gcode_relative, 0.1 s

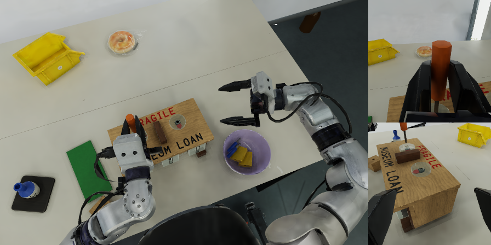R 314 -177 184, 35 91 -24, 93 -36 0, 82. L 328 40 215, 99 -17 -1, -17 -99 0, 15. Camera 82 8 688, 40 -14 -91, -34 -94 0

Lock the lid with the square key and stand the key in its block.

T1 G91 G1 X0.0 Y0.0 Z0.0 A0.0 B0.0 C0.0 S82.1
T2 G91 G1 X0.1 Y0.1 Z-1.1 A0.0 B0.0 C0.0 S0.0
